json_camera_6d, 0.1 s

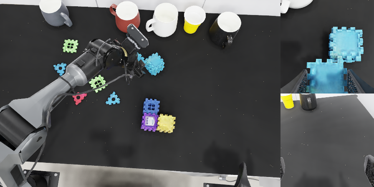R 301 191 566, 19 -72 67, 97 22 -5, 100. L -11 -112 786, 38 -6 92, 62 75 -21, 49. Camera 798, 0 -28 -96
{"right": {"position": [0.301, 0.191, 0.566], "rotation": [0.113, -0.661, -0.742, 0.975, 0.218, -0.046], "gripper": 0.100}, "left": {"position": [-0.011, -0.112, 0.786], "rotation": [0.681, -0.655, -0.327, 0.623, 0.753, -0.211], "gripper": 0.049}}

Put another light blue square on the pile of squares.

{"right": {"position": [0.301, 0.191, 0.566], "rotation": [0.113, -0.661, -0.742, 0.975, 0.218, -0.046], "gripper": 0.100}, "left": {"position": [-0.008, -0.115, 0.780], "rotation": [0.682, -0.647, -0.341, 0.613, 0.760, -0.218], "gripper": 0.039}}
